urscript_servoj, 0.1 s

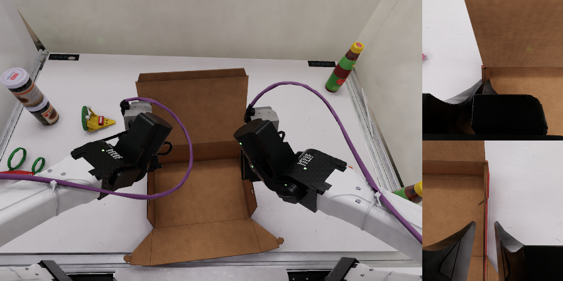R joints 43 77 54 -31 24 29, 274 -120 123, 67 8 -74, 12 -99 0, 26. L joints -40 83 54 -26 -29 -36, 305 140 103, 69 7 -72, 10 -100 0, 5. Camera -1 5 702, 51 -4 -86, -2 -100 4
servoj([0.7550, 1.3412, 0.9471, -0.5331, 0.4130, 0.5013]) # right
rq_move(180) # right
servoj([-0.6946, 1.4490, 0.9443, -0.4579, -0.5106, -0.6261]) # left
rq_move(241) # left

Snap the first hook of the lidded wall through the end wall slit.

servoj([0.7618, 1.3577, 0.8743, -0.4269, 0.4390, 0.5165]) # right
rq_move(182) # right
rq_move(255) # left
